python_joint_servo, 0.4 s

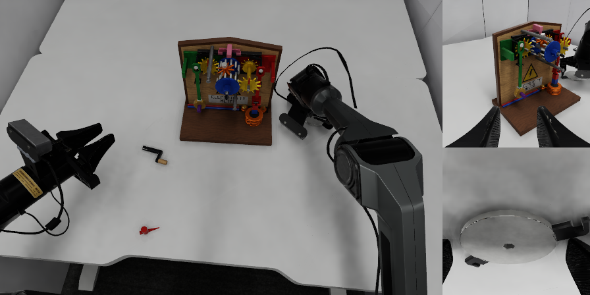R joints 16 144 -113 -34 51 -105, 548 -243 16, 37 -33 -87, 65 76 -1, 91. L joints 8 71 -13 51 -56 -27, 296 203 220, 82 -54 -17, -55 -83 0, 28. Camera 16 -43 702, 50 5 -87, 10 -99 0
right.servo_j([0.282, 2.509, -1.973, -0.585, 0.888, -1.833])
right.gripper.move(0.091)
left.servo_j([0.141, 1.244, -0.230, 0.894, -0.976, -0.469])
left.gripper.move(0.028)

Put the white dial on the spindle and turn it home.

right.servo_j([0.272, 2.508, -1.960, -0.602, 0.862, -1.827])
right.gripper.move(0.092)
left.gripper.move(0.029)
